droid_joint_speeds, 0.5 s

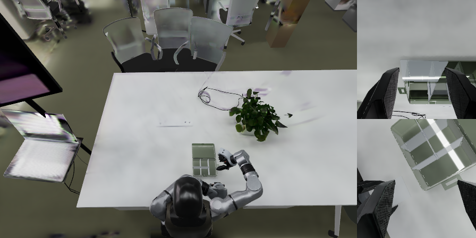R joints -91 -87 93 9 64 33 68, 262 -202 148, 1 57 -82, 82 -48 -32, 64. L joints -107 -30 -97 26 14 27 -78, 160 -176 69, 42 0 -91, 3 100 1, 48. Camera -89 29 1192, 55 1 -83, 0 -100 -2

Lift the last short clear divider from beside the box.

[0.00, 0.00, 0.00, 0.00, 0.00, 0.00, 0.00, 0.21, -0.13, 0.00, 0.02, -0.01, -0.11, 0.01, 0.02, 0.43]
